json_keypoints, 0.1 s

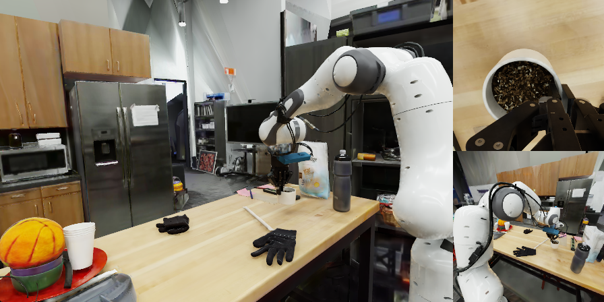R 583 -181 99, 1 0 -100, 17 99 1, 7. Camera -125 661 432, 78 -62 -14, -63 -78 -4
{"arm": {"points": [581.9, -181.5, 219.2, 580.8, -194.4, 99.2, 585.4, -167.7, 99.3]}}

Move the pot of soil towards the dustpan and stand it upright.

{"arm": {"points": [576.4, -179.8, 229.1, 573.8, -189.5, 109.1, 577.1, -169.8, 109.1]}}
